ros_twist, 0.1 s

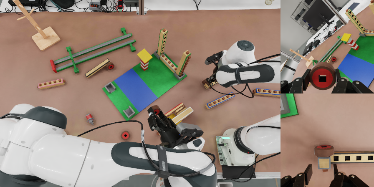R 347 -421 82, 0 0 -100, 47 -88 0, 47. L 85 -40 368, 85 38 -37, 2 -73 -68, 51. Camera -87 15 1036, 35 1 -94, -1 -100 -1

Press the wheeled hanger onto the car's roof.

right_twist: {linear: {x: 0.007, y: -0.001, z: -0.026}, angular: {x: 0.00, y: 0.00, z: -0.02}}
right_gripper: {position: 0.048}
left_twist: {linear: {x: 0.000, y: 0.000, z: 0.000}, angular: {x: 0.00, y: 0.00, z: 0.00}}
left_gripper: {position: 0.012}
